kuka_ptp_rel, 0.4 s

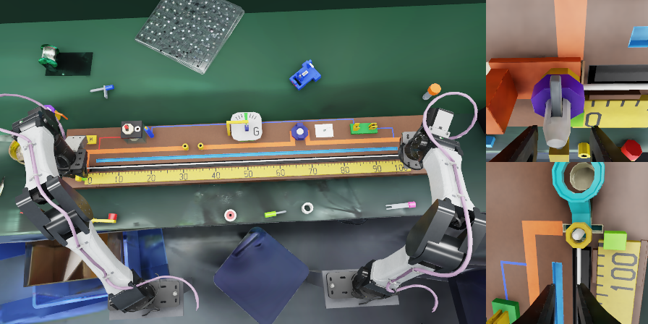R joints -23 106 73 -39 5 69, 371 -478 89, 26 -20 -95, -96 2 -27, 14. L joints 26 137 116 -83 -6 27, 354 508 62, -26 0 -96, -2 -100 1, 33. Camera 81 24 1084, 27 -1 -96, -5 -100 0

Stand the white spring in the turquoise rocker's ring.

R: GRIP(13.8)
L: PTP_REL {A1 -0.51, A2 1.32, A3 9.32, A4 -7.99, A5 0.14, A6 -0.36}
L: GRIP(33.1)
